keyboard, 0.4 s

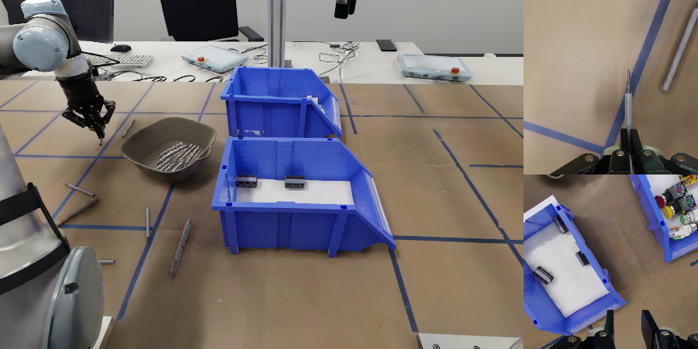R 137 126 553, 0 100 1, 55 -1 84, 28. L -453 456 689, 0 100 0, 95 0 30, 5. Camera 508, -1 67 74, 100 2 0

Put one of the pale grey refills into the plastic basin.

L> d88 r72 s32 e16 x5
